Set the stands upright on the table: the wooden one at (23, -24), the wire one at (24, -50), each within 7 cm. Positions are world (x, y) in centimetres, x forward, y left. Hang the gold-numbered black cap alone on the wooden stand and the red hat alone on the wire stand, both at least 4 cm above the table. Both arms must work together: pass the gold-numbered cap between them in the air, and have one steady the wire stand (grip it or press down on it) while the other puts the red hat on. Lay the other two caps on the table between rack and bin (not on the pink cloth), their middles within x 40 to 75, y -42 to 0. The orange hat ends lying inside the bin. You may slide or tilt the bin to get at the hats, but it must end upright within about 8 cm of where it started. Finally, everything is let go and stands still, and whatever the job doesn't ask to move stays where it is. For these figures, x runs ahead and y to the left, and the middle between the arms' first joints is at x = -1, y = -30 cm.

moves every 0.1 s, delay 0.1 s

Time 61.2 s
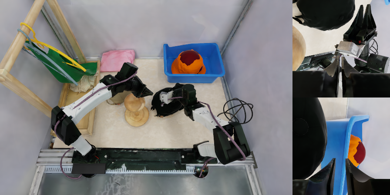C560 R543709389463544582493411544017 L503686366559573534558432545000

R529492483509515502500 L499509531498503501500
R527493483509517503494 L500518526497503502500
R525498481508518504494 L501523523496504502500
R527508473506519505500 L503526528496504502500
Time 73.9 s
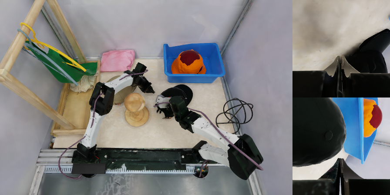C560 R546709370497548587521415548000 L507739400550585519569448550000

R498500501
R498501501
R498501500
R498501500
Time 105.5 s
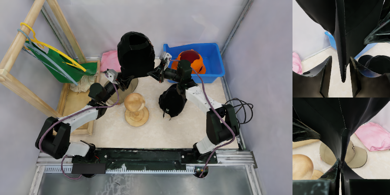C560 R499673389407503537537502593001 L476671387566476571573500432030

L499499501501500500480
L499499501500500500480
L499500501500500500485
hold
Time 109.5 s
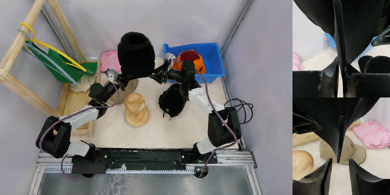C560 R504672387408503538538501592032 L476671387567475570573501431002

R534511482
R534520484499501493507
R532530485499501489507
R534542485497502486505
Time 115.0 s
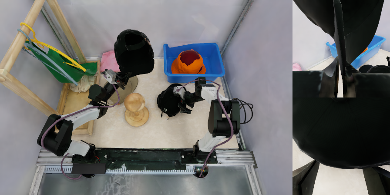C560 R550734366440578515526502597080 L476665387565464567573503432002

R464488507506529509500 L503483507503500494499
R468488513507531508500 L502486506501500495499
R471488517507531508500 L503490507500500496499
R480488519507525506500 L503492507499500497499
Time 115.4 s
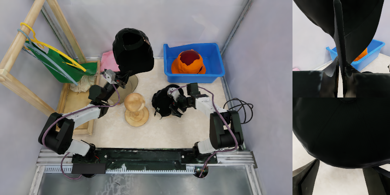C560 R540733363440576526543502590080 L476663387564460566573503432002

R483488522507524507500 L503493507499500497499
R485487522508522506500 L502495506
R485487521509521506500 L502499504
R488487519509516505500 L501502502
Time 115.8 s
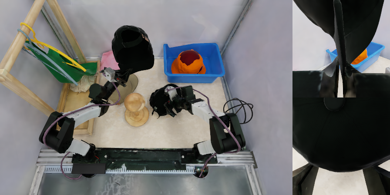C560 R533733365445574540561503579080 L477660388563458566573502432002

R490487518509515506500
R491486517509514506500
R489486516509513505500
R488486516509512505500
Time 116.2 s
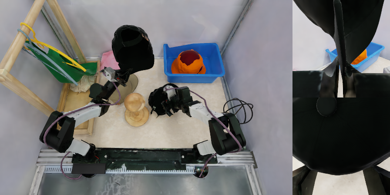C560 R530733367449573547570502572080 L477661388562458566573500431002

R488485516509512505500
R490486516509512505500
R494488515508510505500
R496488514508508505500
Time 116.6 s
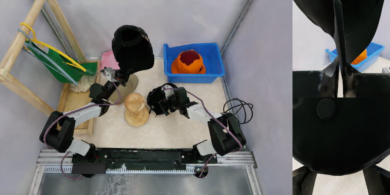C560 R527733368452571552574502567080 L477661388562458566573500431002

R499489513507507504500
R499489512507505504500
R499489512508505503500
R499489512508504503500
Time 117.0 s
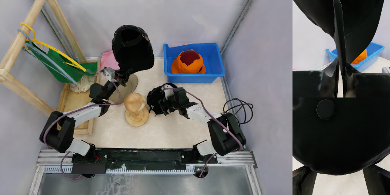C560 R526732368452570553576503565080 L477661388562458566573500431002

R499489512507504503500
R499489512507503502500
R499490510506502502500
R499492506504501501500
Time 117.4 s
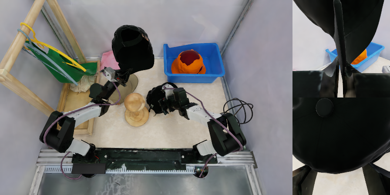C560 R526732369453568556578502563080 L477661388562458566573500431002

R500494505503501501500
R500495504
R500496503
R501498502
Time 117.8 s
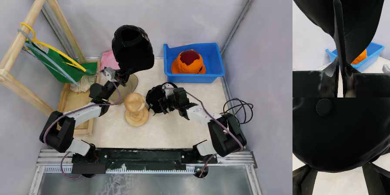C560 R526730370452566558578501562080 L477661388562458566573500431002

R501498502
hold
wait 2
R491499511503497501500
R480498521505494504500
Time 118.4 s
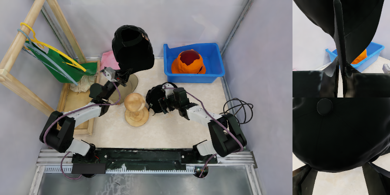C560 R525730371452565559578501562080 L477661389562458566573500431002

R472497530507492506500
R466495538509491507500
R500500500500500500500
R500500500
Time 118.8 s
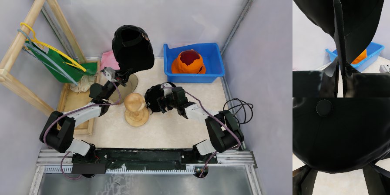C560 R522731373449565557576503565080 L477661389562458566573500431002

R506497492
R503501492
R502511490495498499500
R501513488494497499500
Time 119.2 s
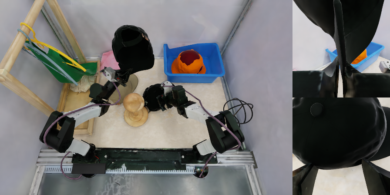C560 R522728375450561562578500563080 L477661389562458566573500431002

R500513488494497499500
R499513487494497499500
R498508491495497500500
R497503495496498501500
R494496500498498502500
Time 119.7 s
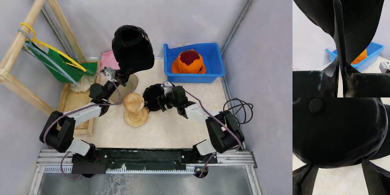C560 R523729375451562561578500563080 L477661389562458566573500431002

R491491503500498502500
R487490508501499503500
R483488513502500503500
R479490517503501504500
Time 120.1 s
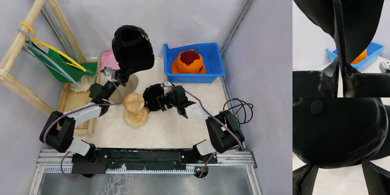C560 R522728375450562561578501563080 L477661389562458566573500431002

R477493520503503504500
R477496523503504504500
R476497526504506503500
R476498529505507503500
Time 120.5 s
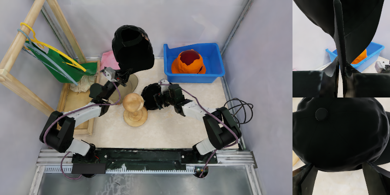C560 R517727378449560561578503563080 L477661389562458566573500431002

R476500531506508503500
R478502531506510503500
R479504532506511502500
R500500500500500500500
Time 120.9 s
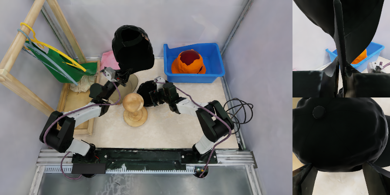C560 R511728383450557565580503559080 L477661389562458566573500432002

R500500500
R506499494
R503498496
R501498498
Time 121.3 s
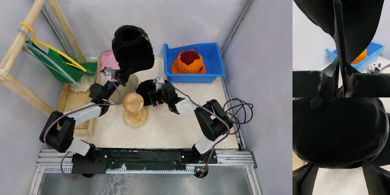C560 R510729384451557566581503558080 L477661389562458566573500432002

R501498498
R500496503501502500500
R498494507503505500500
R498494507503505500500
R498493511504507501500
R495491513505507502500
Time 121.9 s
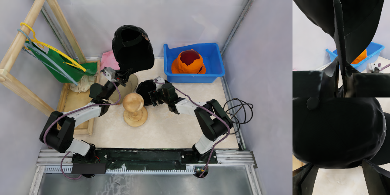C560 R511729384453557567583502556080 L477661389562458566573500432002

R493490515505508502500
R492490516506508502500
R492491517505509503500
R491491519506509503500
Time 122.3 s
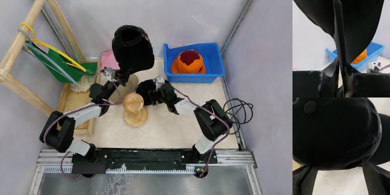C560 R511728386456556570585500553080 L477661389562458566573500432002

R492491519506509503500
R494491517505507502500
R496492514504506502500
R497493513503505502500
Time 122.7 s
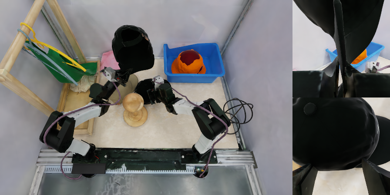C560 R509728388459554574587499549080 L477661389562458566573500432002

R496493512503504502500
R496493512503504502500
R497494510503504501500
R498496506502503501500
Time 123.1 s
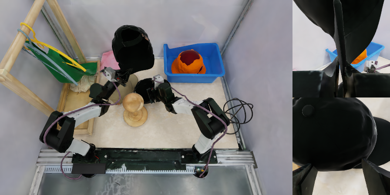C560 R509727390460552575588499547080 L477661389562458566573500432002

R499498503
hold
hold
hold
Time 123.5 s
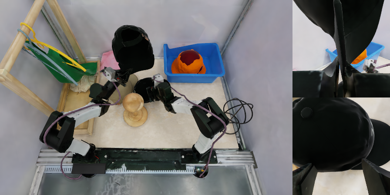C560 R508726391462551577589499545080 L477661389562458566573500432002

hold
R508492490 L498502497501497505499
R517483481 L496504494502495509499
R525475472 L494507491502493513499
R524479472498500500500 L494505491502494511499
R531488475495501500500 L492511492501493513499
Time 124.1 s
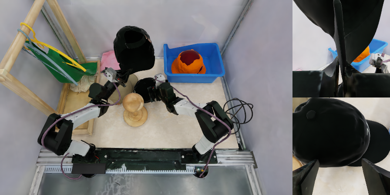C560 R510721389461549578589500545080 L477660388563460567574506433002

R540502477491502498500 L492518494500491514499
R549511474487503498500 L491524493499490517499
R539510474488501498500 L493521494498492514499
R534505474490500500500 L491518494499492514499
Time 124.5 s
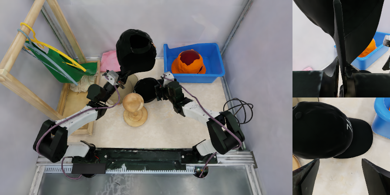C560 R520714387466547581592500539080 L475660385564465568576517438002

R533506473489499500500 L490518494499491515499
R540507470488500500500 L489521492499491517499
R534508474489500500500 L491519493499492514499
R532507472490499500495 L490520494499492514499
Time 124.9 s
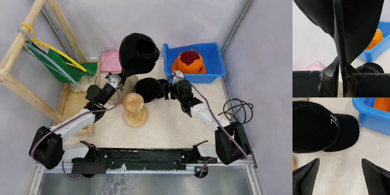C560 R534708384470549582595504532080 L474661382563472572577530444002

R530509469489498499495 L490522495499492515499
R535507467489499499500 L489523493499491517499
R529507471490499499500 L490519494499493514499
R526505470490498499500 L489517493500493514499
